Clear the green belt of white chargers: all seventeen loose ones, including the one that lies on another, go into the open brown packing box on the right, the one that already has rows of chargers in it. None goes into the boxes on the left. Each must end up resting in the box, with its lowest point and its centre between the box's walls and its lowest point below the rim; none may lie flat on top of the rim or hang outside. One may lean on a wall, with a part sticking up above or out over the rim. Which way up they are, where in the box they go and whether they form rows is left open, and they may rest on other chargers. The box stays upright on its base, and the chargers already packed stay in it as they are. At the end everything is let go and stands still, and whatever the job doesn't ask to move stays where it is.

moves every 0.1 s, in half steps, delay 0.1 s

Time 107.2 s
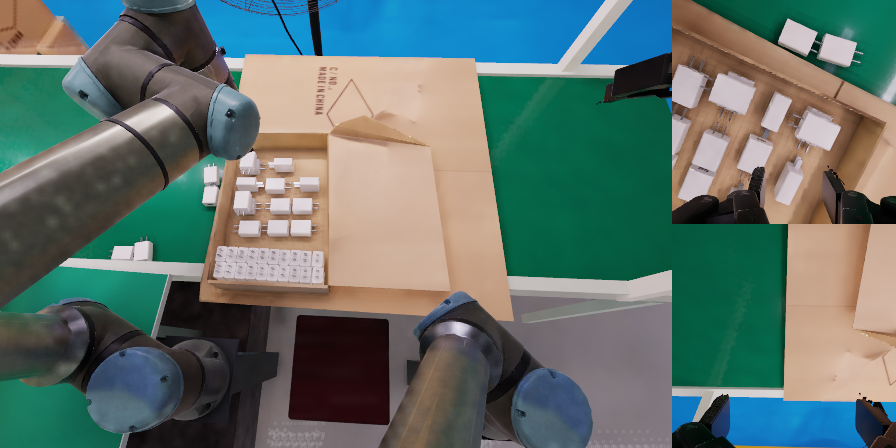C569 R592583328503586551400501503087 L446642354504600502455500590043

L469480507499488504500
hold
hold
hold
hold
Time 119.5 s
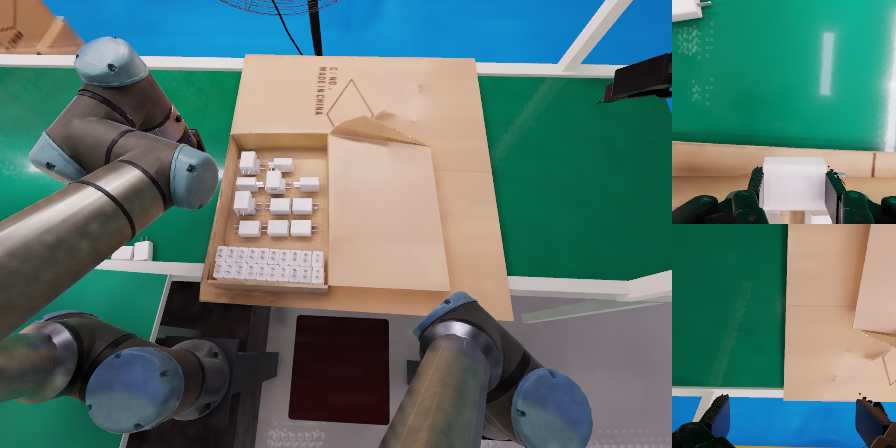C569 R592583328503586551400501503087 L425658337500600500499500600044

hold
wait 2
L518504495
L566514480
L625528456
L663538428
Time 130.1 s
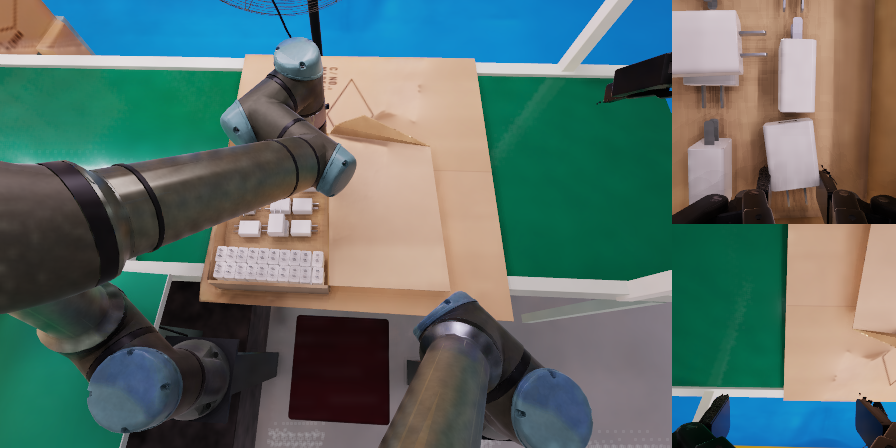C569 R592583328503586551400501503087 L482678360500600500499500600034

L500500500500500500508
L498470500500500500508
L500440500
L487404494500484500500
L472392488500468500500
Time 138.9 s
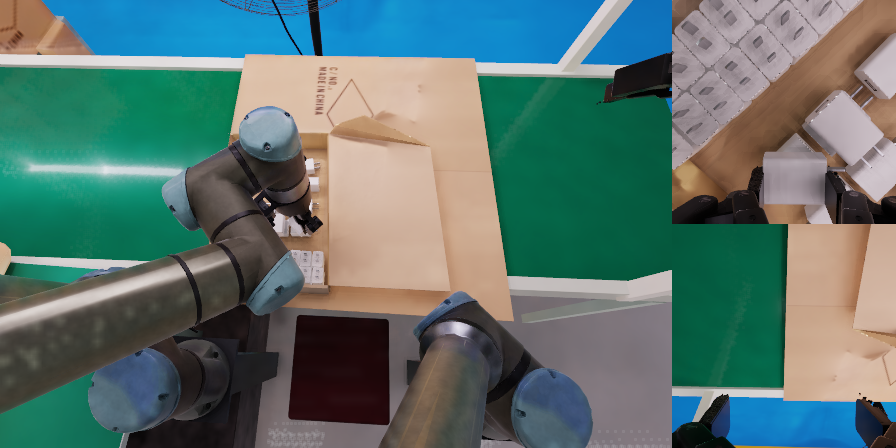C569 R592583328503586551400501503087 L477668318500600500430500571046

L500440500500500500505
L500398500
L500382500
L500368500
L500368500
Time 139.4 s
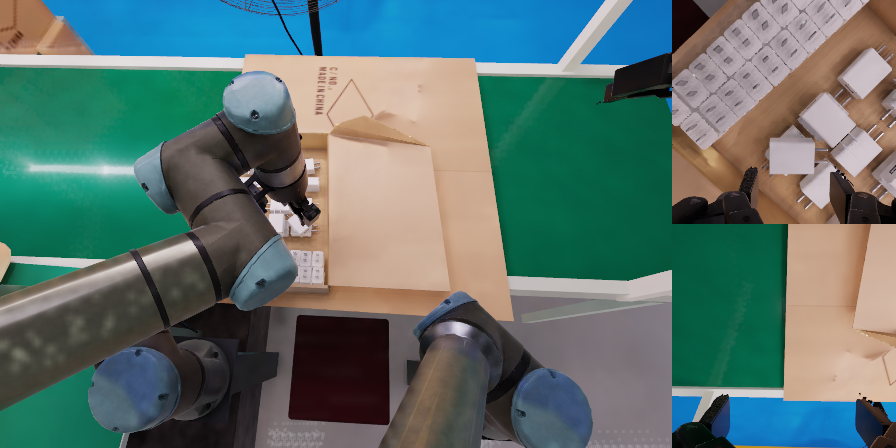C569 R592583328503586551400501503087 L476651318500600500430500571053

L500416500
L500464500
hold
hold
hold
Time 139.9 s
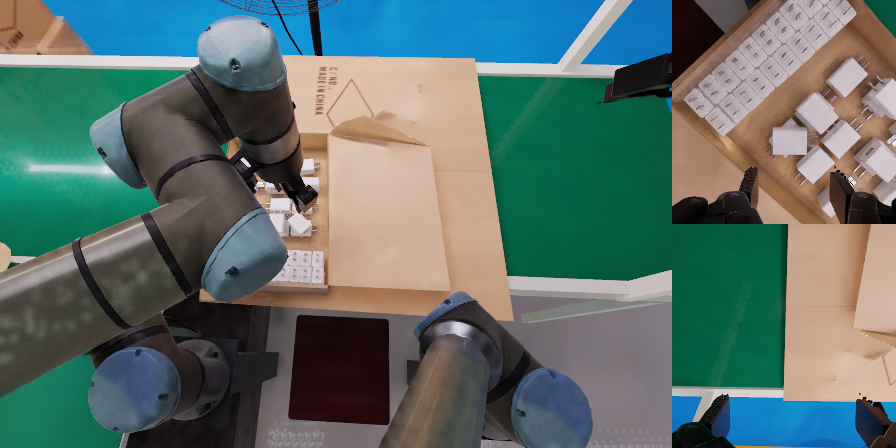C569 R592583328503586551400501503087 L477637318500600500430500571053

hold
hold
hold
hold
hold
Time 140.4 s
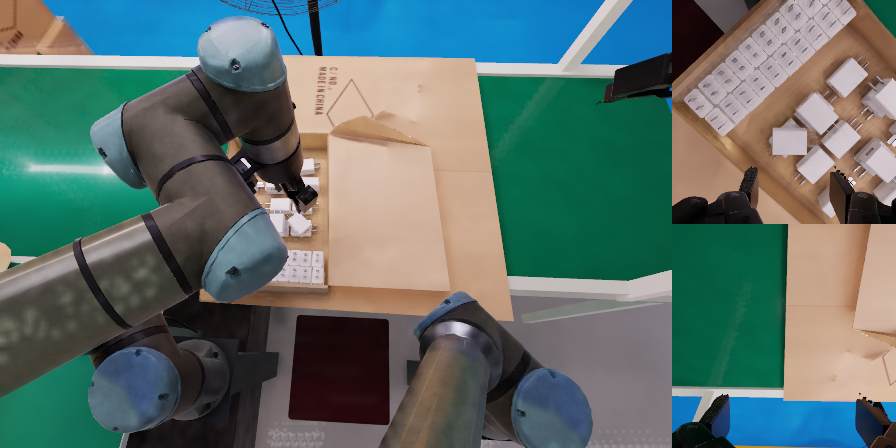C569 R592583328503586551400501503087 L477637318500600500430500571053

hold
hold
hold
hold
hold
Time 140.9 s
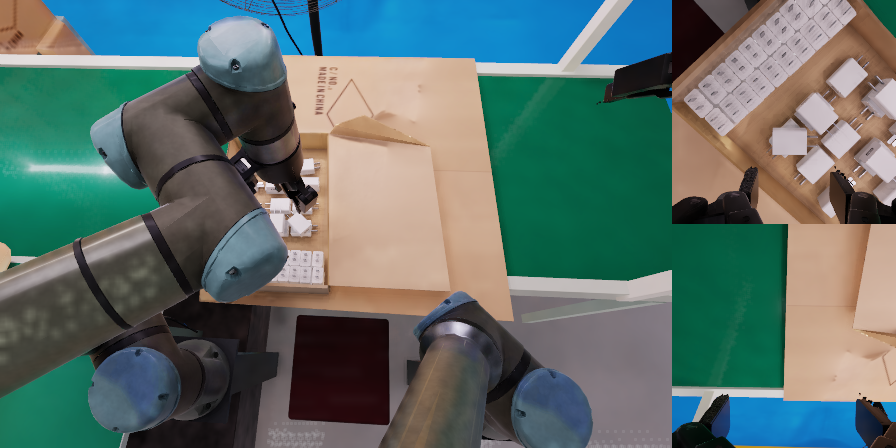C569 R592583328503586551400501503087 L477637318500600500430500571053

done
